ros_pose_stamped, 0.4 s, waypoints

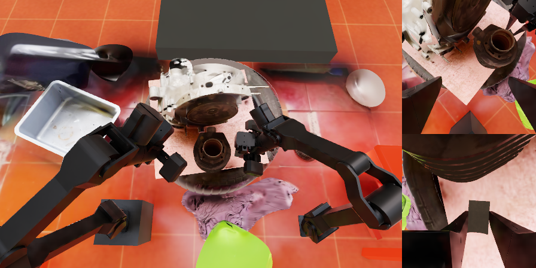R 237 -99 235, -1 40 -92, 99 -9 -5, 24. L 193 142 426, 37 -33 -87, -65 -76 1, 86. Camera 4 46 1007, 36 0 -93, 2 -100 1
right_pose: {position: {x: 0.2371, y: -0.0995, z: 0.2347}, orientation: {x: -0.725, y: -0.657, z: -0.134, w: 0.157}}
right_gripper: {position: 0.0241}
left_pose: {position: {x: 0.1930, y: 0.1422, z: 0.4259}, orientation: {x: 0.906, y: -0.336, z: 0.241, w: 0.095}}
left_gripper: {position: 0.0859}

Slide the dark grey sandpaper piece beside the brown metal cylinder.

right_pose: {position: {x: 0.2267, y: -0.0805, z: 0.2333}, orientation: {x: -0.724, y: -0.659, z: -0.135, w: 0.154}}
right_gripper: {position: 0.0182}
left_pose: {position: {x: 0.1929, y: 0.1421, z: 0.4257}, orientation: {x: 0.906, y: -0.336, z: 0.241, w: 0.094}}
left_gripper: {position: 0.0860}
